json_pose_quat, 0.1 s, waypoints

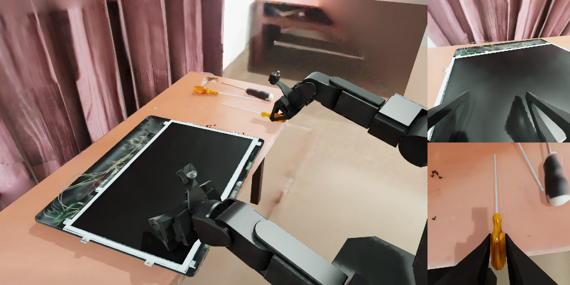R 507 -300 15, 61 6 -79, 8 -100 -2, 24. L 437 227 57, 92 -2 -38, -2 -100 0, 99. Camera 41 583 573, 52 -65 -56, -78 -63 0
{"right": {"position": [0.507, -0.300, 0.015], "rotation": [0.021, -0.945, -0.038, -0.324], "gripper": 0.024}, "left": {"position": [0.437, 0.227, 0.057], "rotation": [0.005, 0.831, -0.011, 0.557], "gripper": 0.099}}

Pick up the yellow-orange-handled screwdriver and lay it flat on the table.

{"right": {"position": [0.507, -0.303, 0.012], "rotation": [0.014, -0.947, -0.040, -0.319], "gripper": 0.010}, "left": {"position": [0.436, 0.225, 0.057]}}
